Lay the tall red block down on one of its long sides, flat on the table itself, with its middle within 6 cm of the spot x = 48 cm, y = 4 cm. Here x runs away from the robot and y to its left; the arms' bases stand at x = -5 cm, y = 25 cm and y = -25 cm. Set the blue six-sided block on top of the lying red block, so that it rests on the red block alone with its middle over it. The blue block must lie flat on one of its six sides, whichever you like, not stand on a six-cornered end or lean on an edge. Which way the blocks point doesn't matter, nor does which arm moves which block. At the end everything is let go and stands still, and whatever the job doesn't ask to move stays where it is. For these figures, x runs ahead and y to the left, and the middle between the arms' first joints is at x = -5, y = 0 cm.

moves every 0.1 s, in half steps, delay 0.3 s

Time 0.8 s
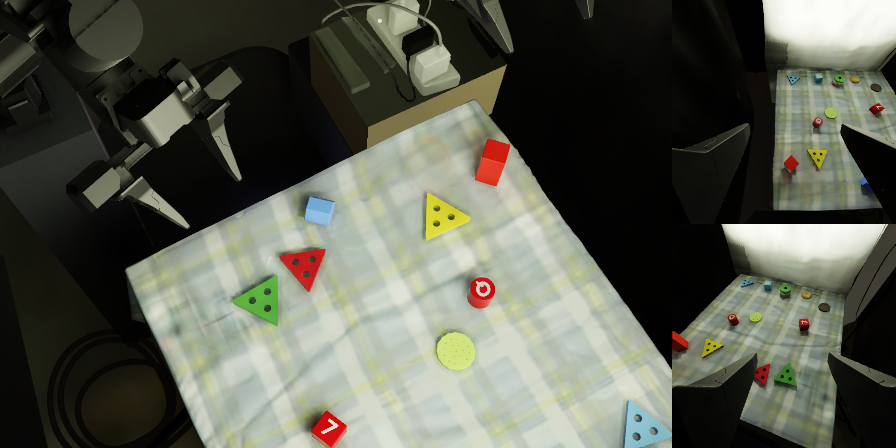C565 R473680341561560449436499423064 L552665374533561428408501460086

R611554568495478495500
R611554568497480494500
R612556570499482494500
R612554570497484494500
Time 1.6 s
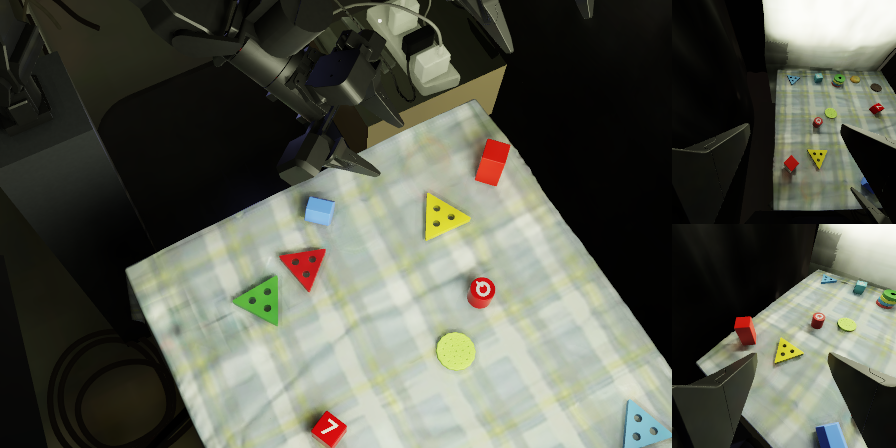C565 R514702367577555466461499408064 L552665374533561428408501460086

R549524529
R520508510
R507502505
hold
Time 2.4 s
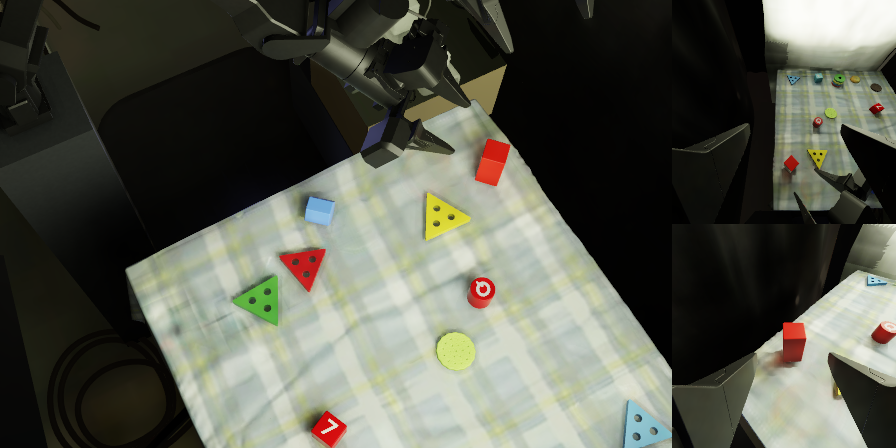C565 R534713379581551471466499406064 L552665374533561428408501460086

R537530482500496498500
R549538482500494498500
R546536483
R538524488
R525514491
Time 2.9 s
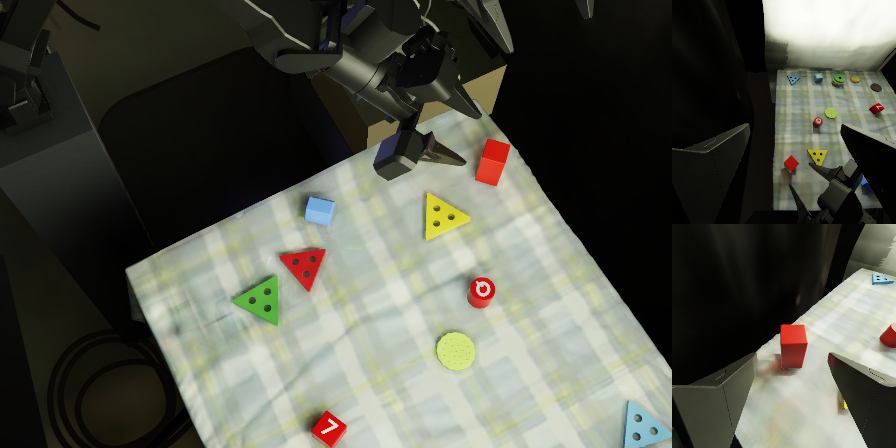C565 R539717376581551472468500405064 L552665374533561428408501460086

R517508495
R507504496500500498460
R504500499500500498460
R500500500498500500462
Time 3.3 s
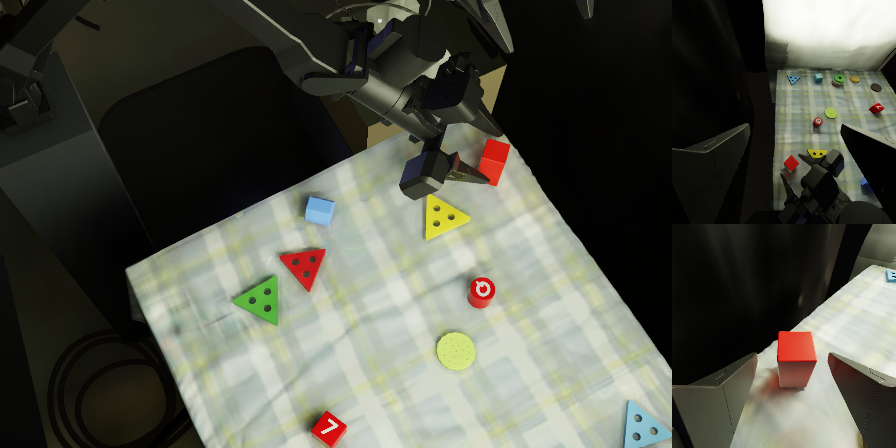C565 R545722373582551473468500405064 L552665374533561428408501460086

R500500502498500502484
R500500502500500500487
R500500502500500500488
R500502500500500500488
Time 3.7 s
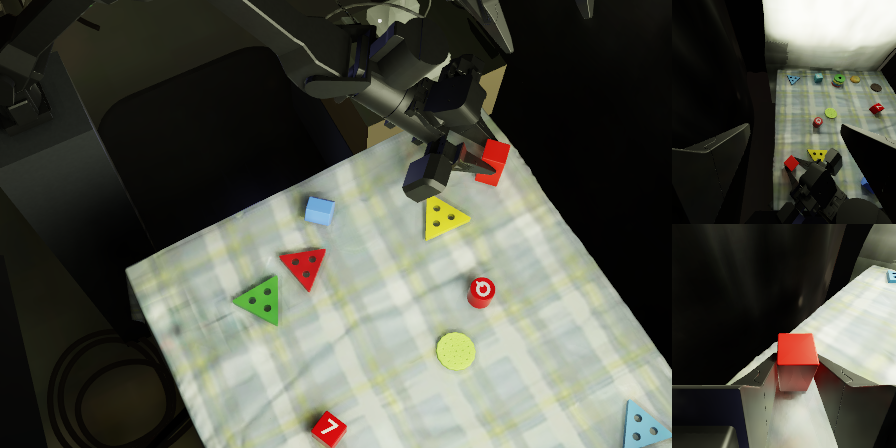C565 R546722373582550473469500405025 L552665374533561428408501460086

hold
hold
hold
hold
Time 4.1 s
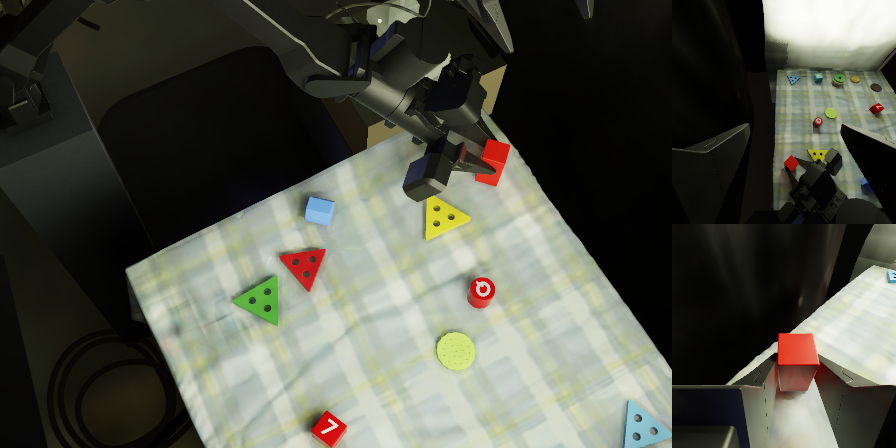C565 R546722373582550473469500405025 L552665374533561428408501460086

R499484496502502500490
R497470494504504501490
R485456476530516498490
R473450456555530497490
R464458442569542497490
R463468438569544497490
R461478434566546495490
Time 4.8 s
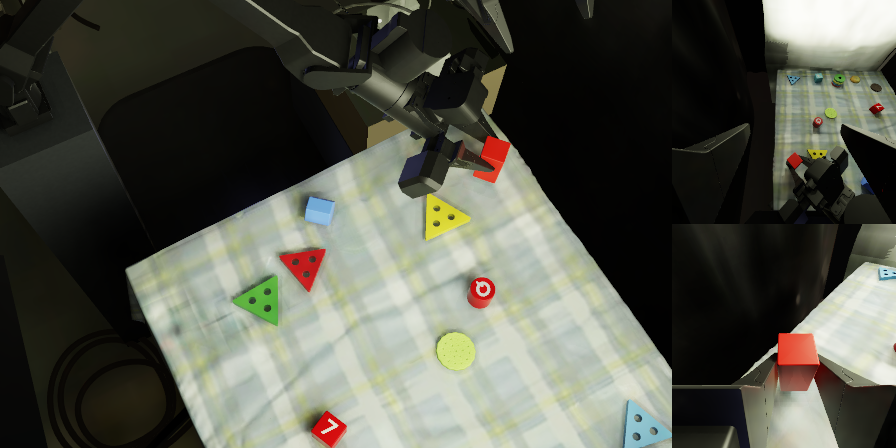C565 R544717370580554473461511408025 L552665374533561428408501460086

R459486435564548496490
R461486434562550496490
R461490434562552496490
R461494434562554494490
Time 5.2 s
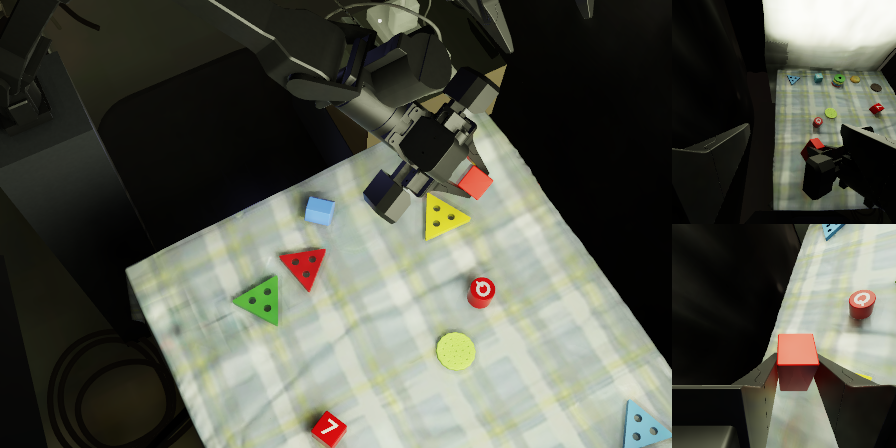C565 R536712358572565475436549440025 L552665374533561428408501460086

R461496436560556494490
R463496436558556495490
R463500436558558495490
R464504440558558495490
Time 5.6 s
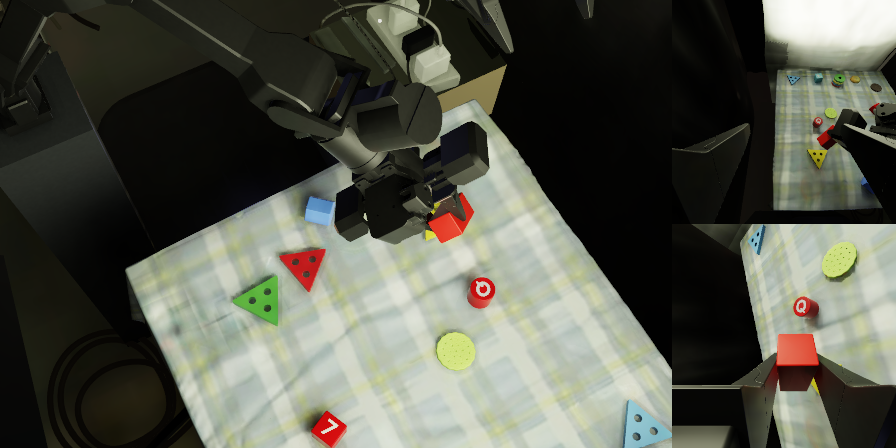C565 R527711346565573478424565493025 L552665374533561428408501460086

R464504442556560495490
R466510443556560495490
R466512443556560495490
R469516447556560497490
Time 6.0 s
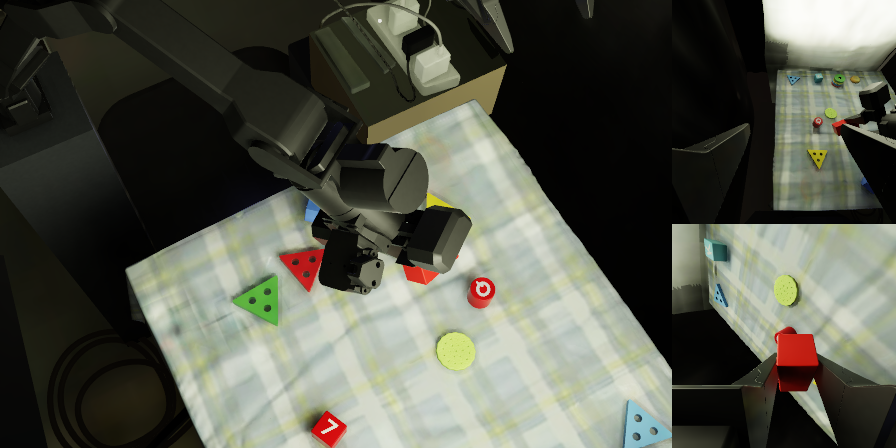C565 R520711335558579482435558549025 L552665374533561428408501460086

R470520453555562497490
R476526460553560498490
R479534467553558500490
R488528480538542499490
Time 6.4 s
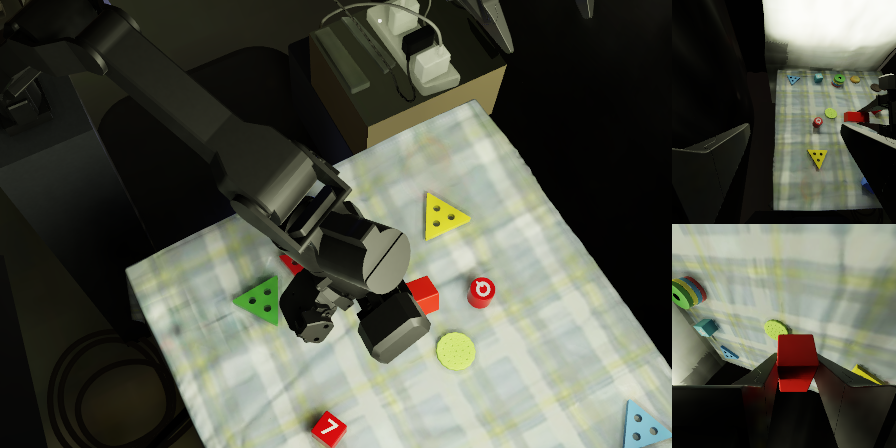C565 R513714324553585490472528592025 L552665374533561428408501460086

R496520489524526499490
R500510498510510500490
hold
hold
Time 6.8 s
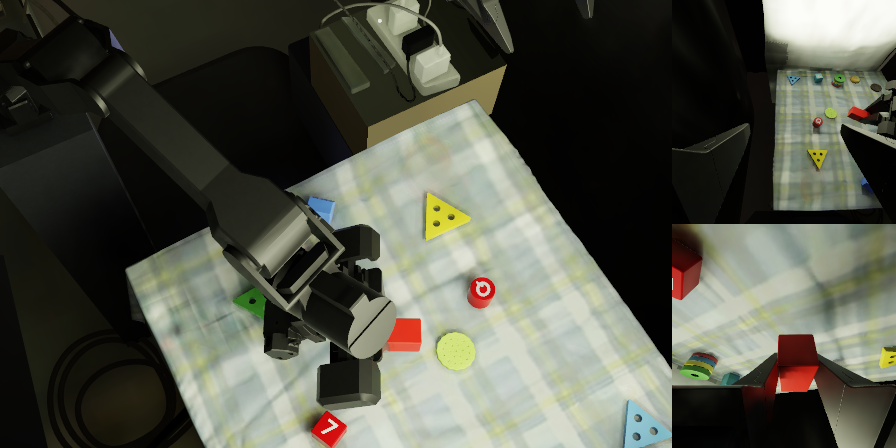C565 R511719319550586497502503600025 L552665374533561428408501460086

hold
R504506497
R505516495
R506530497
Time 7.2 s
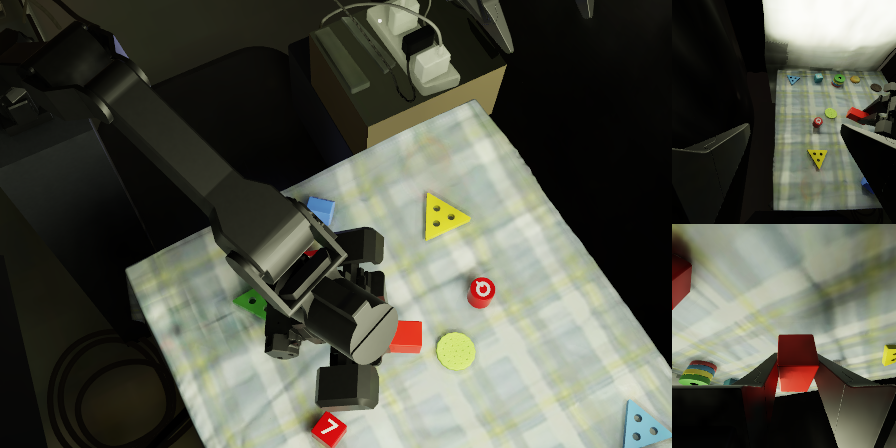C565 R511719320550587498504499600025 L552665374533561428408501460086

R503536495
R501532496
R500526498
R502516500
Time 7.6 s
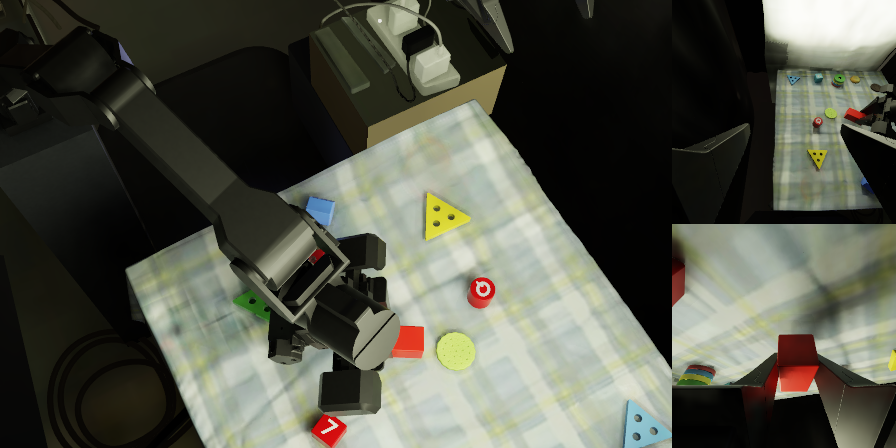C565 R512723319550586498504500600025 L552665374533561428408501460086

R502510500
R500506500
hold
hold
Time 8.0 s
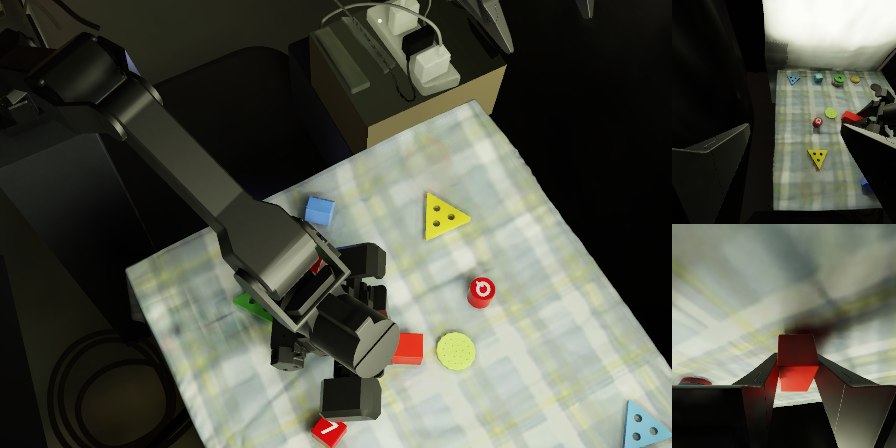C565 R512728319550586498505500600025 L552665374533561428408501460086

hold
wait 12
R500500500500500498526
R500498500500500498526
R494488501502500500519
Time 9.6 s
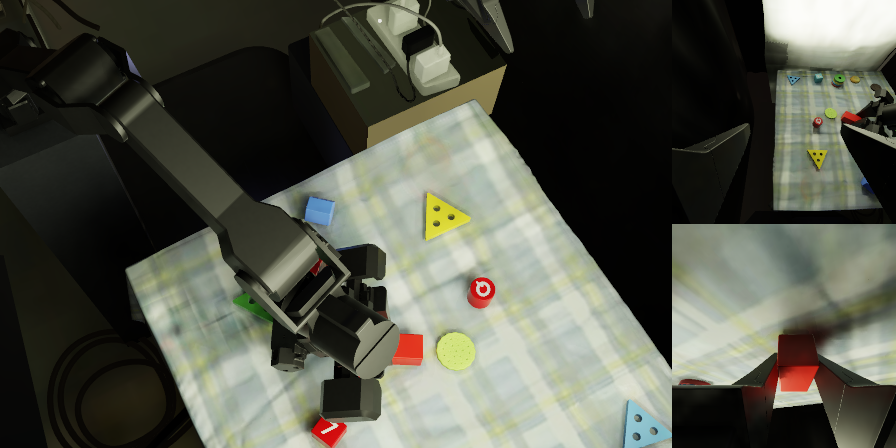C565 R512728319550586498504500600025 L552665374533561428408501460086

R490478500
R474446503498504500500
R461426508
R432420515496508503500
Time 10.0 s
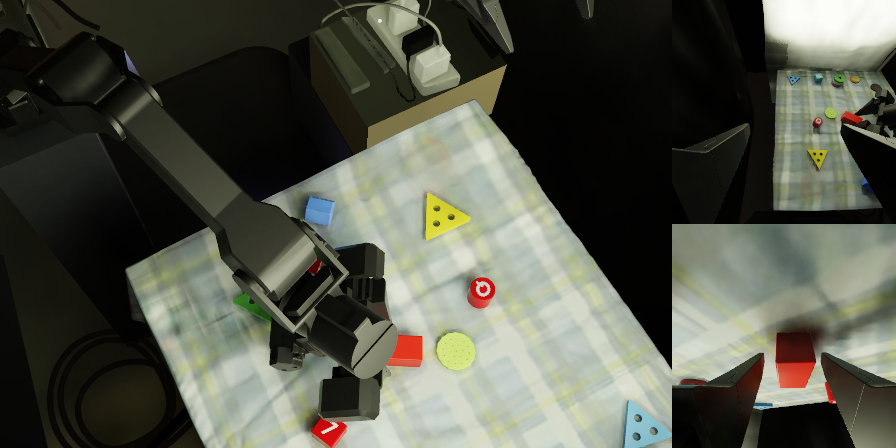C565 R512727319550586498505499600051 L552665374533561428408501460086

R413422525494510503500
R396444533495512505500
R387458534495514505500
R379478536497516505500
